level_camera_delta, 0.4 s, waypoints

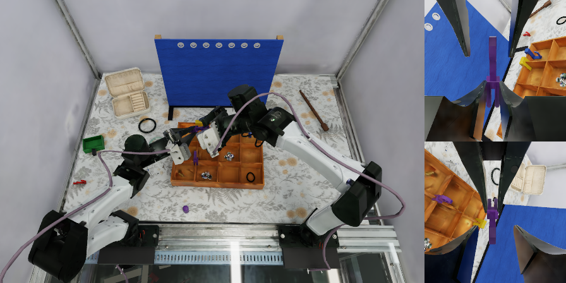R -20 698 448, -83 54 12, -37 -70 61, 48. L -59 729 455, 88 -4 47, 36 69 -62, 17. Camera 981, 0 87 50, 100 0 0

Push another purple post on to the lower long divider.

R492510500499503497501 L500500500500499501484
